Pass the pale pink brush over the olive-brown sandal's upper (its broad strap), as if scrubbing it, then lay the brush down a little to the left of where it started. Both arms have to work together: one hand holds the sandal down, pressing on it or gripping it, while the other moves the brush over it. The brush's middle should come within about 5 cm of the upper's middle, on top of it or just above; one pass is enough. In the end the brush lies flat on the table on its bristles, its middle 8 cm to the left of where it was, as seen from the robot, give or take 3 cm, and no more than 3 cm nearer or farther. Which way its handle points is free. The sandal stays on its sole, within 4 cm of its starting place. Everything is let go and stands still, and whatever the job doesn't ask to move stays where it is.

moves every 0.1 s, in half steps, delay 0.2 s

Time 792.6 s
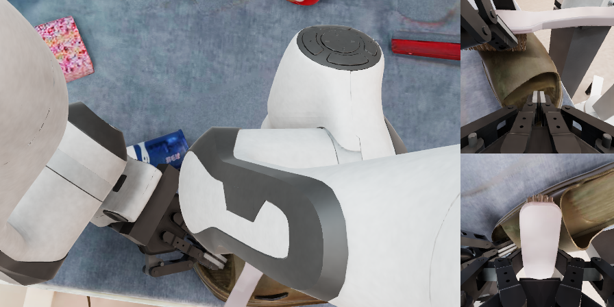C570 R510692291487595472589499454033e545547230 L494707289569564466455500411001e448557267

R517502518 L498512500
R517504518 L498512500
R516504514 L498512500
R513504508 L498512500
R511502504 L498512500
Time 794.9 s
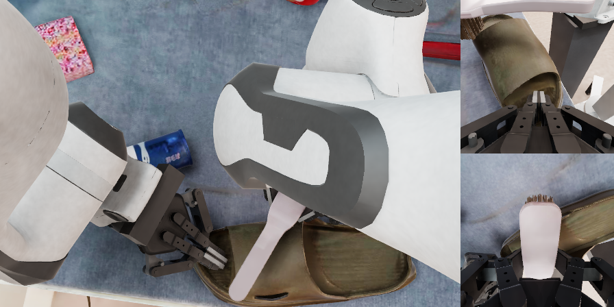C570 R518688303483595474586501449033e546548234 L495707289569564466455501411001e448557267

R512520571497522496490 L498512500
R516524583498524498490 L494500501
R517526590498526498490 L492486501
R515524589498526498490 L490476503
R513534589500528500490 L485458506
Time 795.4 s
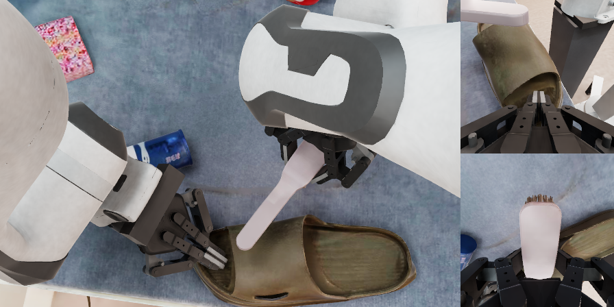C570 R522689316481595476579501439033e546550244 L495707289569564466455501411001e448557267

R511542587500528500490 L481438507
R501534563500522502490 L481440507
R493542552500516502490 L473418512
R487546538503512504490 L467406509
R482538529503512504490 L466412505
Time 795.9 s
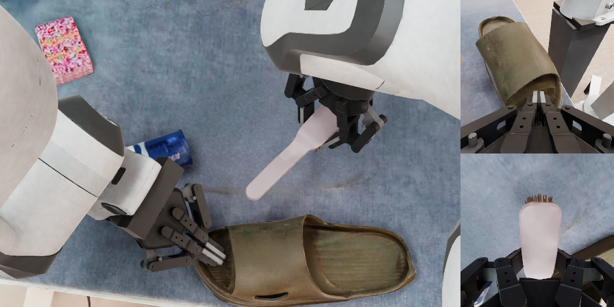C570 R528696330480595477572498431033e545555257 L494704290568564465454500411001e446555265

R481538521503510504490 L464412501502496500540
R480534517505508505490 L465418493502496500540
R480530515505508505490 L464426489500498502540
R478526513505508505490 L468432487500498502540
R477520511505506505490 L474440486498498500540
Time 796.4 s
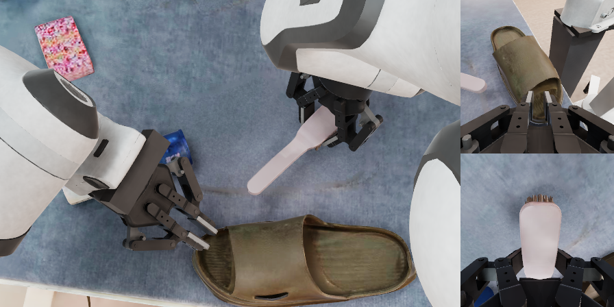C570 R529704333481595476570497429033e545559265 L490694294568564465454501411020e437551259

R477518511505506507490 L479452483498498500540
R475516512507506507490 L483462478498498500534
R475516512507506507490 L486468476498498500522
R477516511505506505490 L486470476498498500509
R477516509505506505490 L487470478
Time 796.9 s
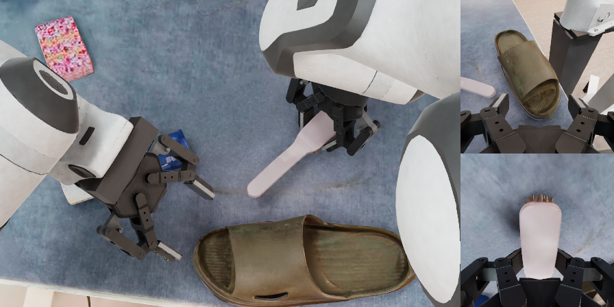C570 R529708333480595476570496429033e544561268 L488690296568565466454501411080e432549254

R477514511505506505490 L487470480
R477508511507506505490 L492468485
R477502511507506507490 L499468494
R477498509505506507490 L507468503505500495500
R477496509505506507490 L510474511506500497500
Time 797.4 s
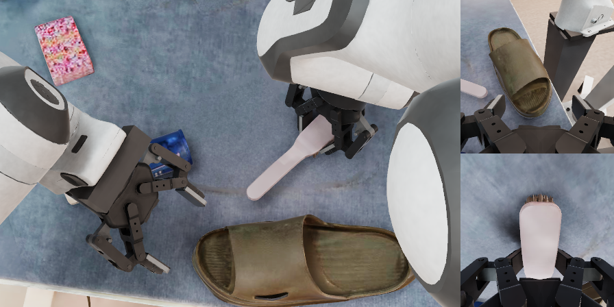C570 R529711333481595476570496429033e544563270 L485690292567565464455497411085e430549252

R477496509505506507490 L510484511
R481496509505504505490 L507494509
R488498504 L503504504
R496498501 L500510502
L500510500
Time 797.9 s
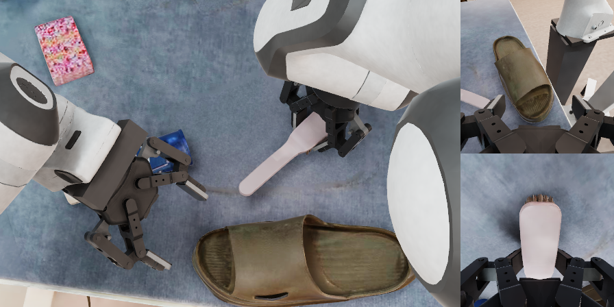C570 R527711334478595478569499427033e544563270 L486685293569564466456500410085e426548248

L500510500
L500508500
L500508500
L500508500
L500508502
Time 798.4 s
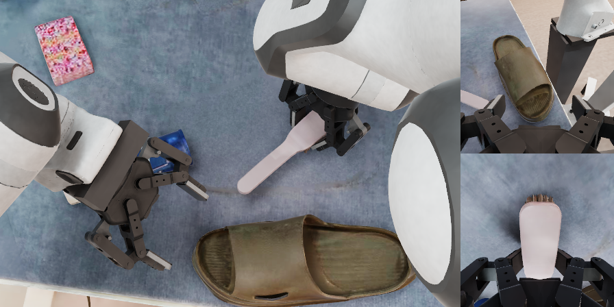C570 R526711335477595479568500427033e544563270 L486685293568564466455500411085e426548248

L500508502
L500506502
L501504504
L501502504
L503500506
L503498506
